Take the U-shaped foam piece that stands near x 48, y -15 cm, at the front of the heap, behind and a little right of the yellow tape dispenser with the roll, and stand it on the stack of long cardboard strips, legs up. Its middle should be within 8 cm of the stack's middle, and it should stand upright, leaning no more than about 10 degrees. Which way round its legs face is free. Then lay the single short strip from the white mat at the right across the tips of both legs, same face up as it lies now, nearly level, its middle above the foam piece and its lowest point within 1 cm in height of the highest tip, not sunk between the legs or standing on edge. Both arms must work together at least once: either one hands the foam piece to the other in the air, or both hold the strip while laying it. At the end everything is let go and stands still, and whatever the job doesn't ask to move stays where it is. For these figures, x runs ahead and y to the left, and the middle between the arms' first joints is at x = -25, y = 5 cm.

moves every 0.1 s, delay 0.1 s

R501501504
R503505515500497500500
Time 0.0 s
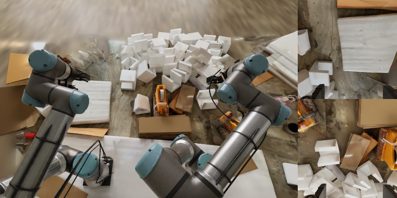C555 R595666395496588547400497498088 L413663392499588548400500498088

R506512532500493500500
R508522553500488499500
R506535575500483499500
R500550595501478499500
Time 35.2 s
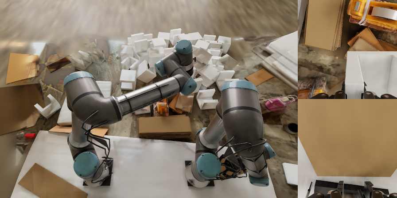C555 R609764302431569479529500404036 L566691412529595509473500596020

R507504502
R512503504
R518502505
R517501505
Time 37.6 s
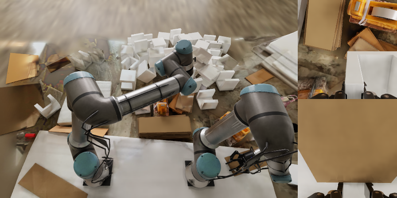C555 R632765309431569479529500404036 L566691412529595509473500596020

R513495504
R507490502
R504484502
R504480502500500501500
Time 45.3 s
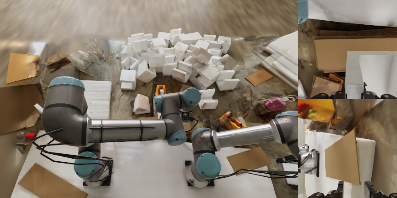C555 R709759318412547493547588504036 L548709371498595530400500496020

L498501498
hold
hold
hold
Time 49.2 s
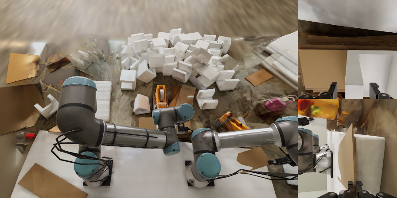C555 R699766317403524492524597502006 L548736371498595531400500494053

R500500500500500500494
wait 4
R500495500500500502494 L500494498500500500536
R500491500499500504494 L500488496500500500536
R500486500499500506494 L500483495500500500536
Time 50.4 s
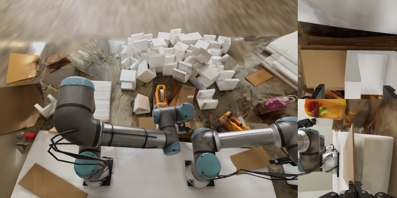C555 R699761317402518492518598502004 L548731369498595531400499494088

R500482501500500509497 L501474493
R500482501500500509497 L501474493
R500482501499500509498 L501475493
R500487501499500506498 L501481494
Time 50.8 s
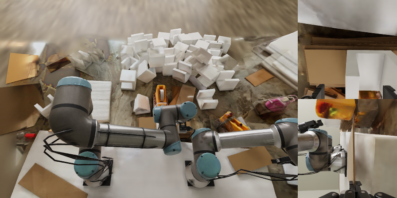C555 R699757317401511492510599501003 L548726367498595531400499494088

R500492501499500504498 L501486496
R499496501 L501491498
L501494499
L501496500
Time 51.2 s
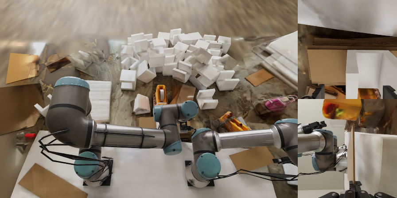C555 R699755317401507492507600501003 L548723366498595531400499494088

L500497500
L500498500
hold
hold
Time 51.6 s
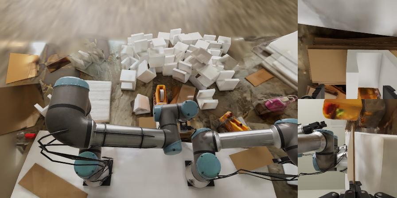C555 R699755317401507491507600500003 L548722366498595531400499494088

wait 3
L497498504
L488491515
L473481532499500499500
L453468552
L430456570499501498500
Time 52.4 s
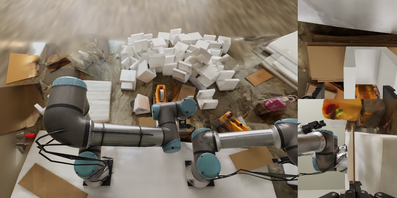C555 R699755317401507491507600500003 L544719371499595531400500495088

L406445583499501497500
L420455567
L402449569500501497500
L383443567502501498500
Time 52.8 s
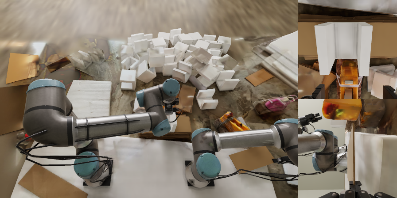C555 R699755317401507491507600500003 L525707388501595530400503495088

L402454552
L381447551503500498500
L410462534
L387455532503500499500
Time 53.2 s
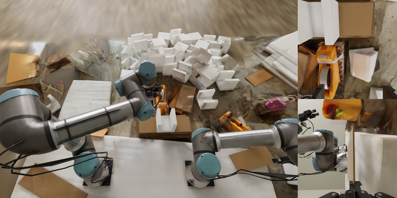C555 R699755317401507491507600500003 L499694401503595532400505496088

L367449526505501499500
L389458518504501500500
L372454510506501500500
L365453497508501501500
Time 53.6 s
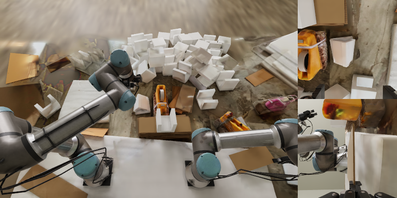C555 R699755317401507491507600500003 L471683407504593535400505497088

L392463494506501501500
L386462484507500502500
L388463474508500503500
L388464467508500504500
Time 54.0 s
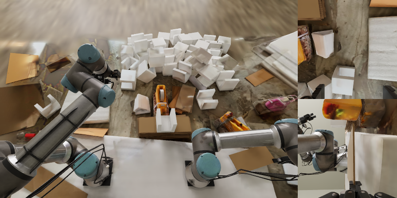C555 R699755317401507491507600500003 L443673405503591541400505497088

L396466462508500505500
L413472463507500505500
L436480469505500504500
L459488478503500503500
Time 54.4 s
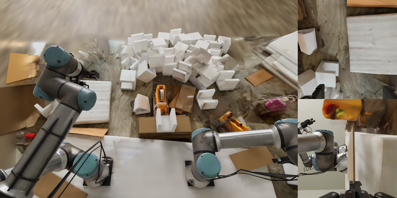C555 R699755317401507491507600500003 L419664396500588547400501498088

L477495487
L488498493
L494501496
L497501498
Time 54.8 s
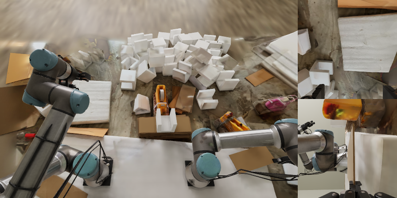C555 R699755317401507491507600500003 L414663393499587549400500498088

L499502499
hold
hold
hold
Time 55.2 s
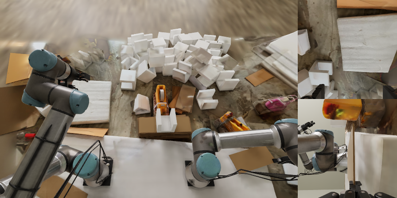C555 R699755317401507491507600500003 L413663392498588548400499498088

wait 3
R501487495500505500498
R503455483500519500498
R505413467500536499498
R506378454500551499498
R504395461500544499498
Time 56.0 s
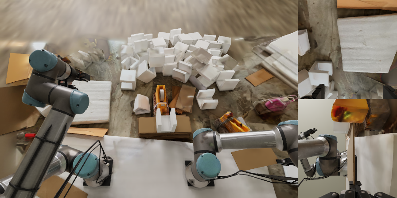C555 R700742312401508510508600499003 L413663392498588548400499498088

R503391459500546499498
R502411467500538499498
R501435476500528499498
R500458485500518500498
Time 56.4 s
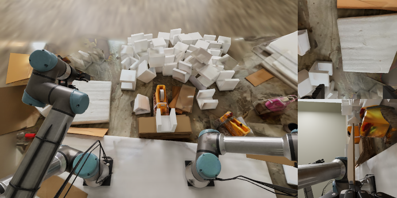C555 R701717303411509544508600496003 L413663392498588548400499498088

R500477492500510500498
R500489496500505500498
R500495498
R500498499
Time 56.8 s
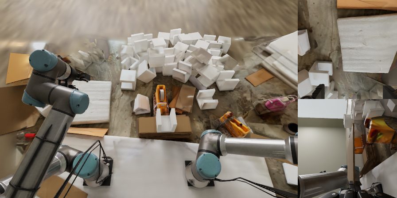C555 R701712301415509552508600495003 L413663392498588548400499498088

hold
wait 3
R498500505
R494498516500498500498
R487494533500497500498
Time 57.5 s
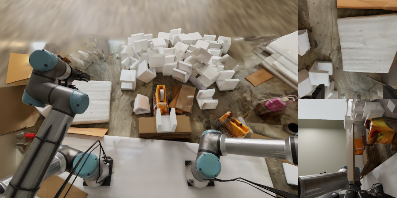C555 R701712301415509552508600496003 L413663392498588548400499498088

R477490554500495499498
R464486575499493499498
R448483593499491499498
R430482607499489499498
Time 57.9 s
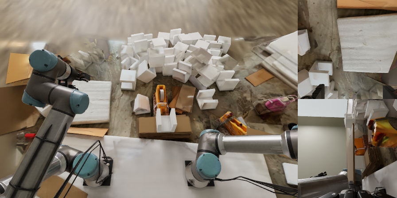C555 R694709315413509548508600496003 L413663392498588548400499498088

R440486586499491499498
R425487591500490499498
R407489594500490498498
R423492575500492499498
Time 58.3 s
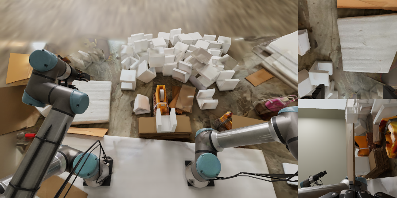C555 R678705338409510541509599496003 L413663392498588548400499498088

R402494580500490498498
R383497579499489498498
R402499562500491499498
R382502561500490499498
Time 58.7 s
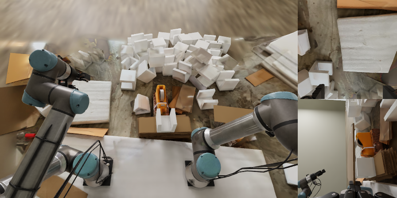C555 R653703357406512533511599496003 L413663392498588548400499498088

R367506555500489499498
R391506541500491499498
R376509535500490499498
R367513526500489498498
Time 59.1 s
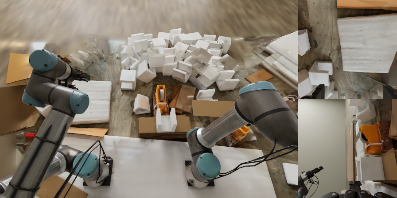C555 R625704368404512526512599497003 L413663392498588548400499498088

R394511518500491499498
R385515511500491499498
R384518504500491499498
R382520497500491499498
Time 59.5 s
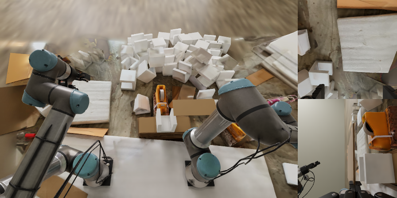C555 R597707372403513518513599498003 L413663392498588548400499498088

R388521492501492499498
R405520489501493499498
R429516489501495499498
R454511492500496500498
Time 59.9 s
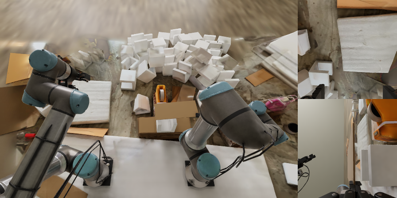C555 R571712370402514512514599500003 L413663392498588548400499498088

R474506495
R486503497
R494502499
R497501499
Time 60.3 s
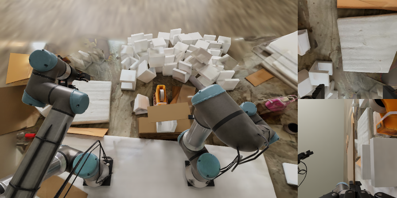C555 R565713368401514510514599500003 L413663392498588548400499498088

hold
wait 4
R500506501
R500512501
R499517502
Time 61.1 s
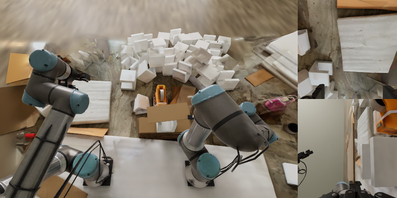C555 R564714368401514510514599500003 L413663392498588548400499498088

R499518502
R498520502
R498521502
R498522502
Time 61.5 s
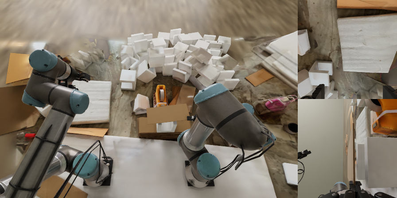C555 R564719369401514510514599500003 L413663392498588548400499498088

R499520502
R499518501500500499514
R500516501499500498510
R500515501499500496510
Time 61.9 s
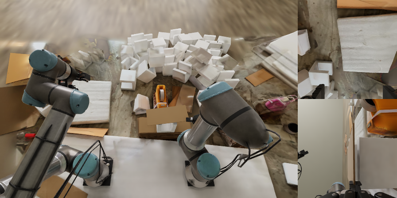C555 R564723369401514510514599500003 L413663392498588548400499498088

R500514501499500495510
R500514501499500495505
R500514500498500495500
R500510500499500496528
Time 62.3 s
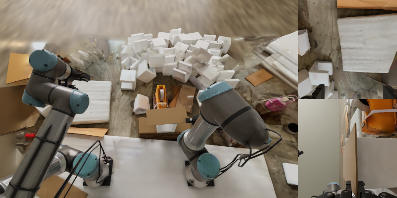C555 R564727369402518509518598499013 L413663392498588548400499498088

R500507500499500497528
R500504500499500498528
R500502500500500499528
R500501500500500500521
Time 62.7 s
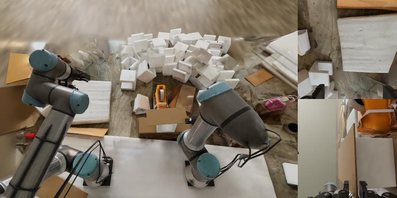C555 R564729369403521509521598498034 L413663392498588548400499498088

R500500500500500500506
hold
hold
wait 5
R506499499500500500540
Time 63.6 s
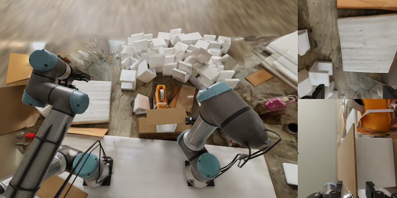C555 R564729369403521509520598498040 L413663392498588548400499498088

R512498499500500500540
R517497498500500500540
R520496498500500500540
R520496498500500500540
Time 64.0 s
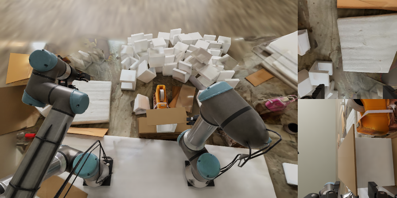C555 R566728369403521509520598498061 L413663392498588548400499498088

R519496498500500500526
R516497498500500500512
R515497498500500500508
R514497498500500500505
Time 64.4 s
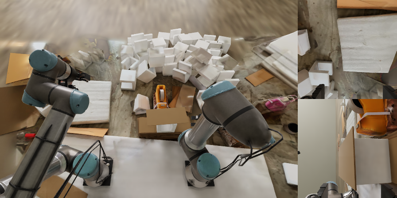C555 R571727368403521509520598498088 L413663392498588548400499498088

R513497499
R512498499
R511498499
R510498499
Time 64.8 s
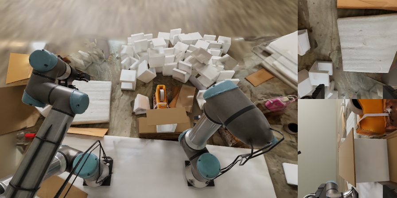C555 R574726368403520509520598498087 L413663392498588548400499498088

R509498499
R508499499
R508499499
R507499499
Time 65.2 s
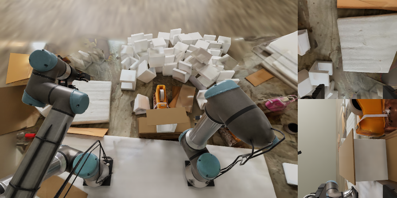C555 R576726368403520509520598498087 L413663392498588548400499498088

R507499500
R506499500
R505499500
R505499500
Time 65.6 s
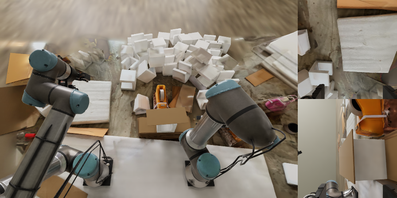C555 R577726368403520509520598498087 L413663392498588548400499498088

R505499499
R505499499
R505499499
R505499500
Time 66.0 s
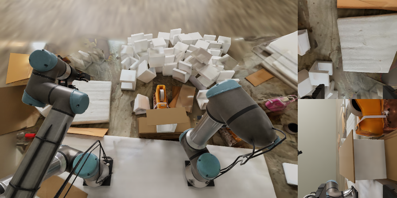C555 R578725368403520509520598498087 L413663392498588548400499498088

R505499500
R505500500
R505500500
R504500500
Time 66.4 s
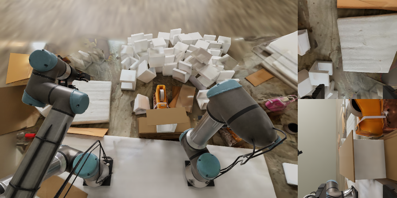C555 R579725368403520509520598498087 L413663392498588548400499498088

R503500500
hold
hold
hold
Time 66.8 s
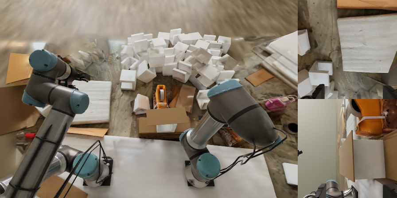C555 R580725368403520509520598498087 L413663392498588548400499498088

hold
hold
hold
hold
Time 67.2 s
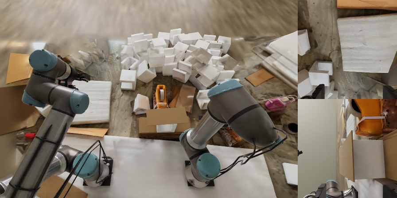C555 R580725368403520509520598498087 L413663392498588548400499498088

hold
hold
hold
hold
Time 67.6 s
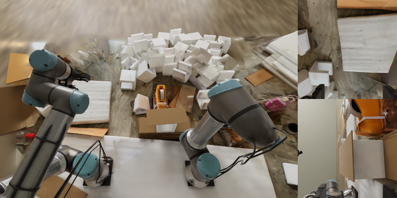C555 R580725368403520509520598498087 L413663392498588548400499498088

hold
hold
hold
hold
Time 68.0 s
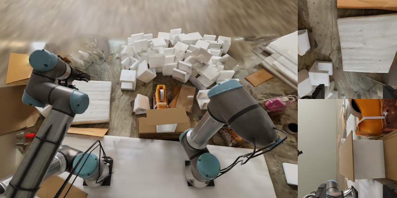C555 R580725368403520509520598498087 L413663392498588548400499498088

done
